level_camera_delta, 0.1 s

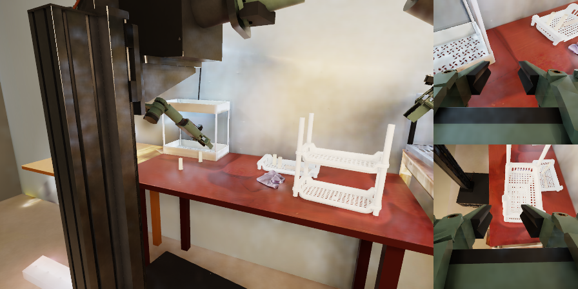R 561 93 722, -54 80 28, 47 1 88, 46. L -47 316 1240, 58 67 45, 61 0 -79, 45. Camera 429, 0 24 97, 100 -1 0

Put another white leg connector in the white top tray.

R500503500500500500501 L451510514500473501502
